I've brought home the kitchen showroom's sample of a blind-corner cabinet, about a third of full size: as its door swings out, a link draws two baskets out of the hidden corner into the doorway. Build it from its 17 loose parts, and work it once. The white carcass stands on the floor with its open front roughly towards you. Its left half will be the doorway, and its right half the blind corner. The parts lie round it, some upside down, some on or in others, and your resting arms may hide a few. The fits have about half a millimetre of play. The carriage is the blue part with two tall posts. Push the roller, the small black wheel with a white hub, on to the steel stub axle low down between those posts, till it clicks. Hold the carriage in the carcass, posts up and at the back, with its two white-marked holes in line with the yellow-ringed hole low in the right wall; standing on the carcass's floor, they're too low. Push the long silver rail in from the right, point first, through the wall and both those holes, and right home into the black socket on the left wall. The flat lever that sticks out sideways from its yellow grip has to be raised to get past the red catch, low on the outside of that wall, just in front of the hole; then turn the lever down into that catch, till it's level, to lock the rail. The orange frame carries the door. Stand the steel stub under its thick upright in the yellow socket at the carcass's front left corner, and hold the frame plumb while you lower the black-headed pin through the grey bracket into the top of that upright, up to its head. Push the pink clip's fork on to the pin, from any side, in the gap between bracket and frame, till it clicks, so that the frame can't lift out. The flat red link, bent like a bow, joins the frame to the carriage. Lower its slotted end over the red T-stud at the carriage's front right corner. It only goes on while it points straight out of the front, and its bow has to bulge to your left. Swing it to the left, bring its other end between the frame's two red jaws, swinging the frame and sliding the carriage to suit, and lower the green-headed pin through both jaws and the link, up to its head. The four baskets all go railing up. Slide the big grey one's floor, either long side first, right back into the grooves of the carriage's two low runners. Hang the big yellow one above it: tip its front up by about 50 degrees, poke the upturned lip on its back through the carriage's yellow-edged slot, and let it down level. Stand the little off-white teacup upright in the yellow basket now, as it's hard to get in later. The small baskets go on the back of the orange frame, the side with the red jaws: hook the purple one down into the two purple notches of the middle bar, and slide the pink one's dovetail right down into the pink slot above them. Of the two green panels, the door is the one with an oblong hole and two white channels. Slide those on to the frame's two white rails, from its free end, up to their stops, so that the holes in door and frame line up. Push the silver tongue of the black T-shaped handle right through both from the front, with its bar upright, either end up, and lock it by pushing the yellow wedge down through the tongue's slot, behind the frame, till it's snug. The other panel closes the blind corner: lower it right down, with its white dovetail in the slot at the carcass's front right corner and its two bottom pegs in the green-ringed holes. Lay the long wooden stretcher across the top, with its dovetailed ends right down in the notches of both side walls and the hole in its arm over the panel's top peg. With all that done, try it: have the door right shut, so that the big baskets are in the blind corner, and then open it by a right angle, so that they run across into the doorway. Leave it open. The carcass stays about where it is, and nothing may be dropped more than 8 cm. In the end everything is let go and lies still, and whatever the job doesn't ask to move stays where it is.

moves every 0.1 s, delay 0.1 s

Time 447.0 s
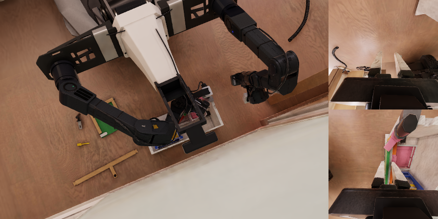C581 R532834308523597511538501407017 L582822333490596526402496479028

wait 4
R499495499
R497490499
R495479498
R494471495
R497478495
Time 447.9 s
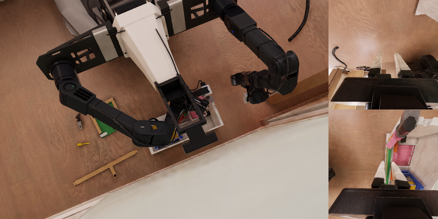C581 R530828309522597511539502408017 L582822333490596526402496479028

R500490495
R500499497
R498501499
R499501499
R499501498
R499501498
hold
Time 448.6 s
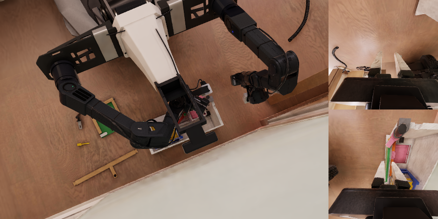C581 R530824308524596512539502408017 L582822333490596526402496479028

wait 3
R487501493503504501500
R474503486506507501500
R466504479507509502500
R479501484504506501500
R478497487503507503500
